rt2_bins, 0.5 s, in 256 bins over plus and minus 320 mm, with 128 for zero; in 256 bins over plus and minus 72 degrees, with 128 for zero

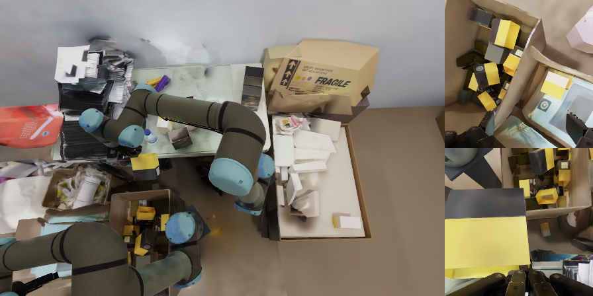R 369 207 219, -13 -3 -99, 59 80 -10, 2. L 153 738 166, 1 -22 -98, 18 96 -21, 87. Camera -110 84 1186, 27 -20 -94, -60 -80 0

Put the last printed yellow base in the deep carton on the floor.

0 113 178 48 130 120 134 255 128 128 128 128 128 128 0
